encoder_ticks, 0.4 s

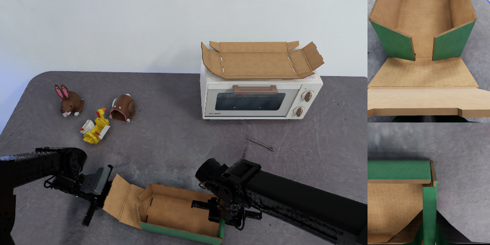R joints 41 96 61 -54 2 53, 218 -115 38, 0 1 -100, -20 -98 -1, 8. L joints -2 110 59 -52 53 108, 268 159 30, -17 -78 -60, -98 21 1, 0. Camera 3 -5 739, 62 -1 -79, -1 -100 1
2517,3137,2744,1434,2069,2648,8,2024,3303,2715,1460,2652,3281,0

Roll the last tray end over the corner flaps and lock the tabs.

2517,3137,2744,1433,2069,2647,0,1894,3170,2725,1500,2519,2962,0
